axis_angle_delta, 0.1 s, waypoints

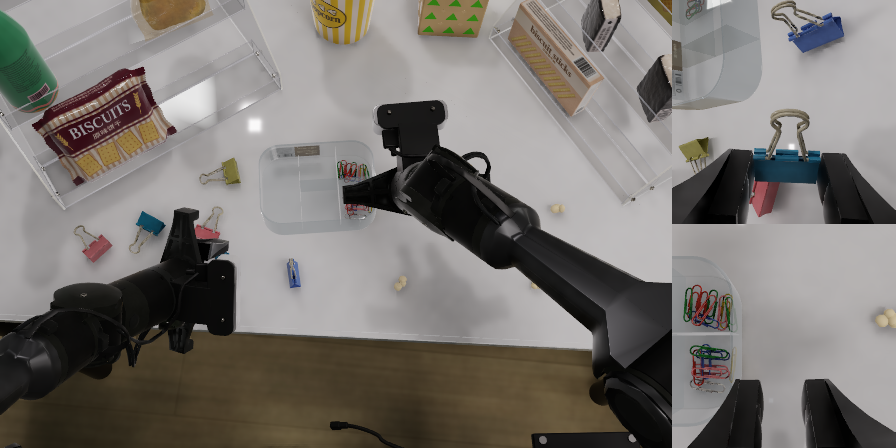R 352 -67 82, 42 5 -91, 12 -99 0, 18. L 256 156 56, 52 -38 -76, -81 6 -58, 31. Camera 7 6 850, 36 1 -93, 4 -100 0

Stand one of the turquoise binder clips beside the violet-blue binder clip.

right position: 0.0 0.0 0.0; rotation: -0.33 0.94 -0.04 0.2; gripper: 1.8
left position: -0.6 -2.7 0.3; rotation: -0.88 0.48 0.00 17.7; gripper: 2.8
